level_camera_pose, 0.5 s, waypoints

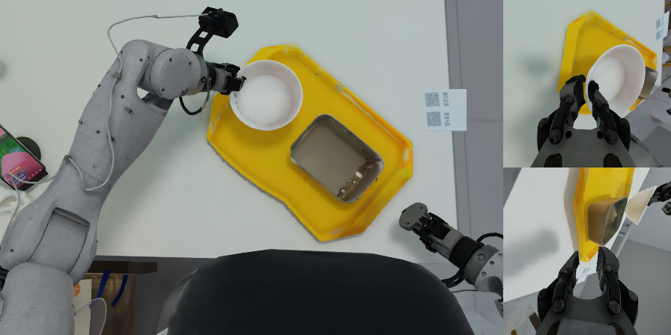R 310 958 79, -60 57 56, -42 -82 38, 33. L -28 926 351, 52 82 23, 81 -40 -42, 4. Camera 1040, 0 98 19, 100 0 0
R577739270440557556458418538033 L493731338552582523581460458004

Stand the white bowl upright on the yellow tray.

R577739270440557556457418539034 L496740340552582523582460458000
